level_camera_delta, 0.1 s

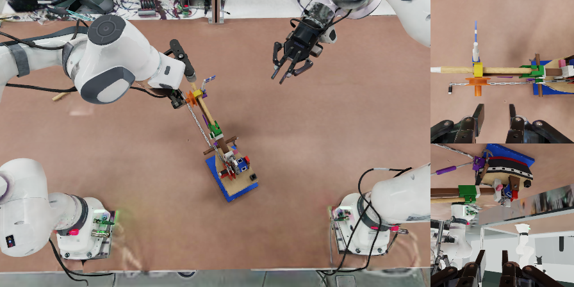R 190 668 459, -55 40 -74, 81 2 -59, 22. L -115 696 404, 26 95 16, 45 3 -89, 32. Camera 1042, -1 94 34, 100 1 0

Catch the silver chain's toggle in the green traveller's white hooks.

R500500500500500500499 L490498534501502496499
